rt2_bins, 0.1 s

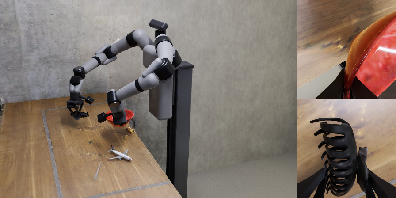R 499 -133 86, 1 0 -100, 56 83 1, 50. L 305 124 100, -29 -50 -82, -14 -82 55, 6. Base. Camera 769 1703 836, -34 -87 -34, -93 37 0

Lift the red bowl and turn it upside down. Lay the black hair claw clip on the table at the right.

0 124 117 128 128 127 136 131 128 131 127 126 131 130 253 128 128 128
